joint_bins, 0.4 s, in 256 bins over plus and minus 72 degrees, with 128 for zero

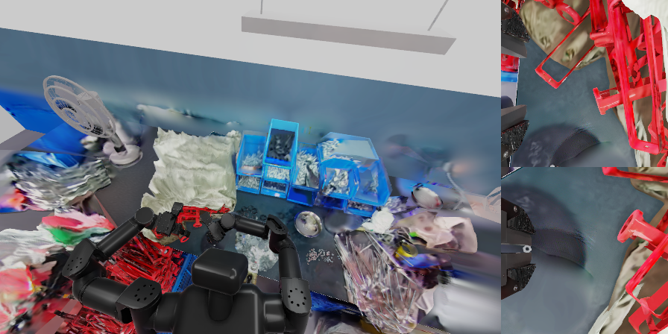R joints -70 -6 86 -80 -123 51 -61, 392 128 55, 22 19 -96, 64 -76 0, 9. L joints -66 74 -68 -109 140 62 62, 379 309 139, 17 -3 -98, -18 -98 0, 58. Camera -48 -65 1234, 66 -2 -75, 1 -100 3

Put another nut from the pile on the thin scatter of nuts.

129 122 127 121 128 128 127 6 128 128 128 128 128 128 128 181
